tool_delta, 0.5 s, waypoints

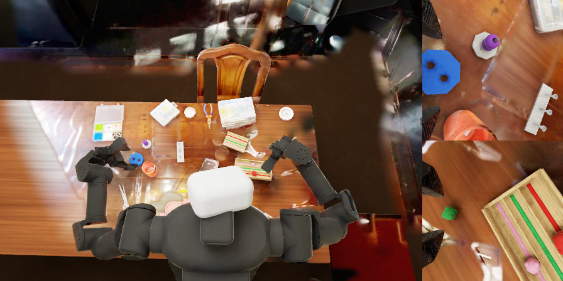R 336 1294 413, 16 97 20, -79 0 62, 45. L -408 1291 389, 43 87 26, 52 0 -86, 88. Camera 1345, -1 94 35, 100 1 0

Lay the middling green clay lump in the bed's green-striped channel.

R499501537500500500499 L500500500500500500501
